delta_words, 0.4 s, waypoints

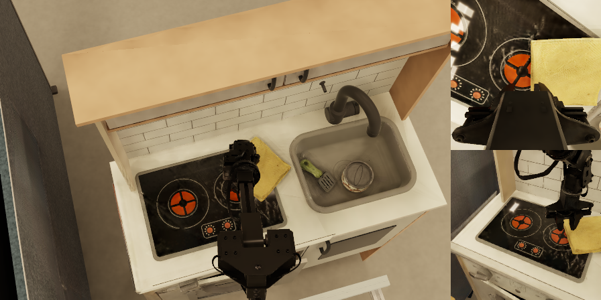R 31 1069 349, -1 100 -1, 67 1 74, 23. Camera 1123, 0 93 36, 100 0 0

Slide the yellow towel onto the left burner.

R left 1 down 5 away 1 tipaway 0 open 1
